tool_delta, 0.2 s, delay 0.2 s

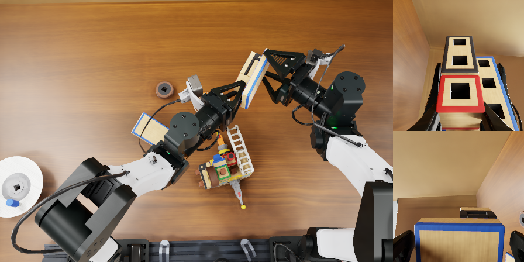R 159 677 377, -74 9 67, 6 100 -7, 81. L 97 690 323, 70 0 71, -7 -100 6, 31. Camera 903, 0 95 31, 100 0 0

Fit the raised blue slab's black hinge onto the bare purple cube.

R503498503500500500501 L500500500500500500489
